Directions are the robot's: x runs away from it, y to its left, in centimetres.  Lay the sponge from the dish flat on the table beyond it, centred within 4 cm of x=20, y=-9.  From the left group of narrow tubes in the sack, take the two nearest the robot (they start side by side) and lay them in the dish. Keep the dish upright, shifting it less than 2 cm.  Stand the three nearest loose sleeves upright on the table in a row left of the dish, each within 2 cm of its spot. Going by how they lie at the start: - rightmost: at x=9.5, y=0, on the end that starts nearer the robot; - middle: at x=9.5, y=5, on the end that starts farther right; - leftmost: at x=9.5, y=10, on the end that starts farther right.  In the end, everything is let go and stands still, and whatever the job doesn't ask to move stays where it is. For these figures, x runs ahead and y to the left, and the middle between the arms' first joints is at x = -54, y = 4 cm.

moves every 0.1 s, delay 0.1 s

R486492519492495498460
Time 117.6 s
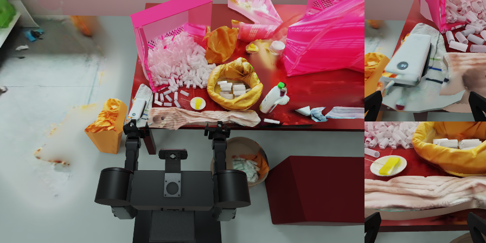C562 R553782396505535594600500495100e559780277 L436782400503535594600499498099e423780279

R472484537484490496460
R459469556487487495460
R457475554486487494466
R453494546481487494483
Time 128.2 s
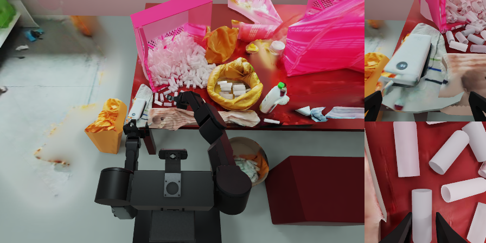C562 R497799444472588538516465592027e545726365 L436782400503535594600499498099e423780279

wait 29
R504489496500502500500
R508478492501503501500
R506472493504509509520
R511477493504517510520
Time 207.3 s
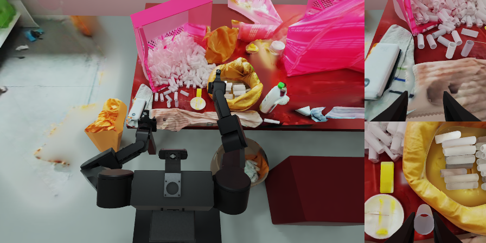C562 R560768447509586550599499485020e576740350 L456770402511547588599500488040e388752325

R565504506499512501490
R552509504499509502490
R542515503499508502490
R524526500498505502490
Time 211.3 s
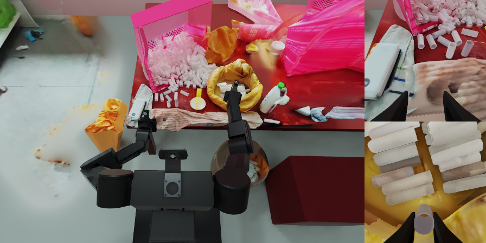C562 R583788443514587547596500471020e582744343 L456770402511547588599500488040e388752325

R503500498
hold
hold
hold
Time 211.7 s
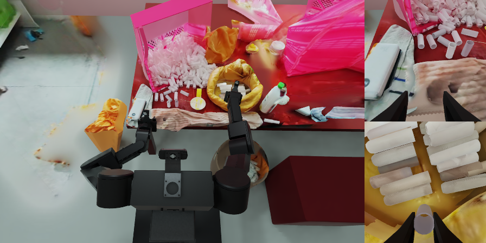C562 R584788443515587547596500471020e583744343 L456770402511547588599500488040e388752325

hold
R499501503499499500490
R498501506
R498499506
R500499508499499500490
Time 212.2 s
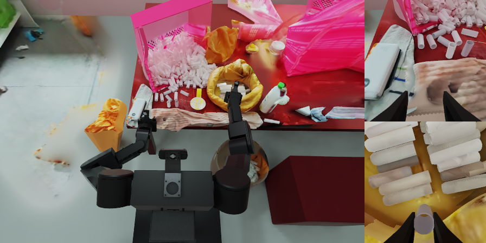C562 R584789443515588546596499471020e583744343 L456770402511547588599500488040e388752325

R501496511499498500490
R502496509
R501496509499499501490
R499496511
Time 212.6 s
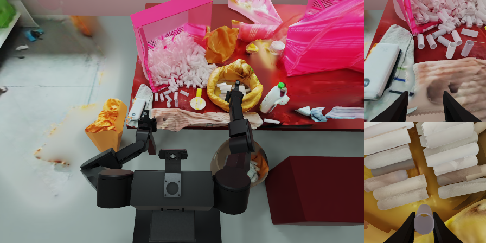C562 R586789444514588545596499473020e583742345 L456770402511547588599500488040e388752325

R500496509
R497497507
R494496506
R493496505
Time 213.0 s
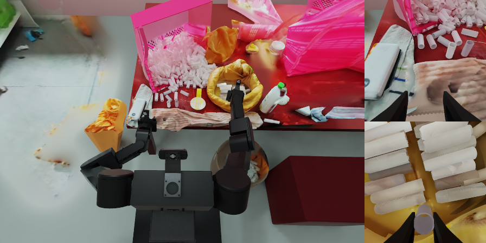C562 R587789445513588545596499473020e583740346 L456770402511547588599500488040e388752325

R493496505
R493496506
R495496505
R497497503
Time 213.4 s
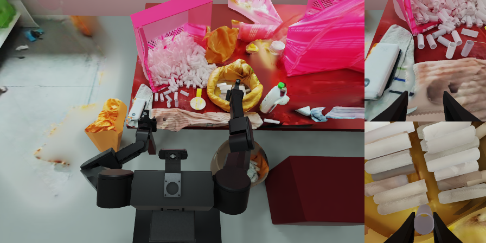C562 R586789446513588545596499473020e582739347 L456770402511547588599500488040e388752325

hold
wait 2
R501500503
R501499506
R501499507
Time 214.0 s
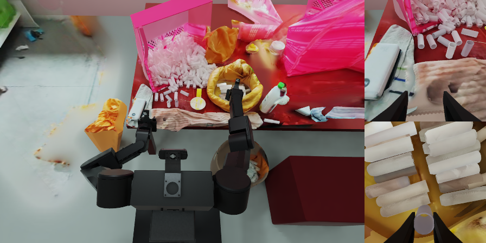C562 R586788447513588545596499474020e582738348 L456770402511547588599500488040e388752325

R501500506
R502502505
R503502505
R502501505
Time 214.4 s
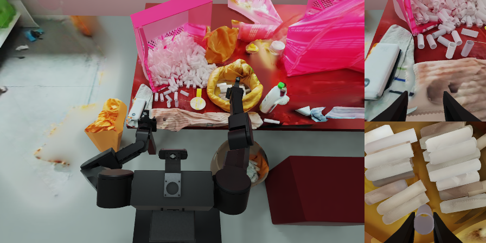C562 R587788450513588546597500474020e580735351 L456770402511547588599500488040e388752325

R502500506
R500502503
R501502500
R500502499
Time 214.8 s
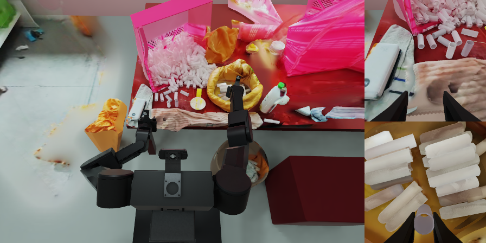C562 R587788452513588545596500474020e579732353 L456770402511547588599500488040e388752325

hold
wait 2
R501501502
R502501504502499500490
R503500505
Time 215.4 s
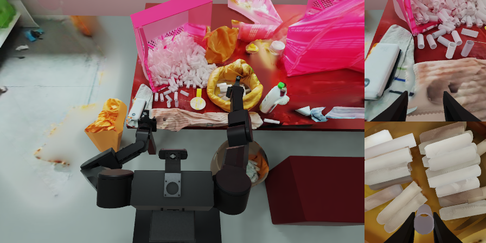C562 R588788452513588546597500474020e579731354 L456770402511547588599500488040e388752325

R503500505502500499490
R504499505502501499490
R502500505503500499490
R502501503
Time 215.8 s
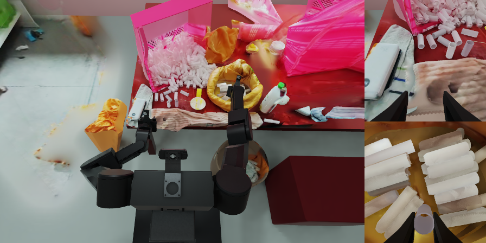C562 R589788455513586549597500474020e578730355 L456770402511547588599500488040e388752325

R501501500
hold
hold
hold
